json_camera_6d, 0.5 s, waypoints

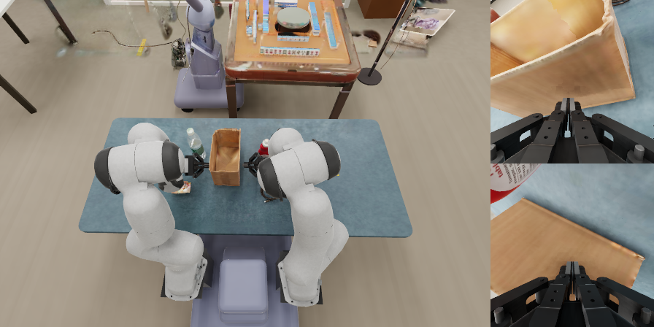R 6 8 1308, -78 1 63, 1 100 0, 1. L -196 9 1308, 71 0 71, 0 100 0, 1. Camera 1224, -1 -50 -87
{"right": {"position": [0.006, 0.008, 1.308], "rotation": [0.626, -0.010, 0.780, 0.012, 1.000, 0.003], "gripper": 0.001}, "left": {"position": [-0.196, 0.009, 1.308], "rotation": [0.707, 0.000, -0.708, 0.002, 1.000, 0.001], "gripper": 0.001}}

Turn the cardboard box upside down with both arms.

{"right": {"position": [-0.020, 0.009, 1.305], "rotation": [0.626, -0.004, 0.780, 0.008, 1.000, -0.001], "gripper": 0.000}, "left": {"position": [-0.169, 0.009, 1.305], "rotation": [0.708, -0.007, -0.706, 0.010, 1.000, 0.000], "gripper": 0.000}}
